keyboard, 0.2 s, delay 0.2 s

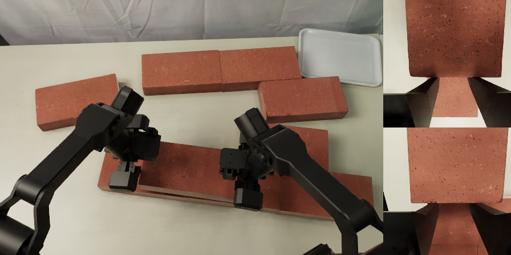R 120 875 261, -25 97 4, 14 0 99, 45. L -128 870 296, 26 96 -3, -13 0 -99, 44. Camera 975, 0 91 41, 100 0 0

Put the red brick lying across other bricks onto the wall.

R> f4 L> f5
